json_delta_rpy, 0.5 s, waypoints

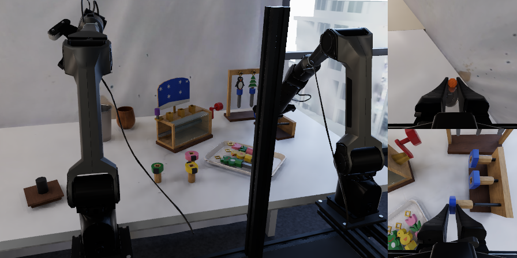R 444 -271 82, 49 17 -86, 14 -98 -11, 14. L 557 379 302, 69 38 -62, 69 -62 38, 18. Camera -578 232 528, 90 -20 -40, -22 -98 0

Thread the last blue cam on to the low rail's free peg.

{"right": {"position": {"x": 0.0, "y": -1.6, "z": -0.1}, "rotation": {"roll": 0.0, "pitch": -0.5, "yaw": 0.0}, "grip": 0.00}, "left": {"position": {"x": -0.7, "y": -4.6, "z": -65.5}, "rotation": {"roll": 0.1, "pitch": -0.5, "yaw": -0.4}, "grip": 0.00}}
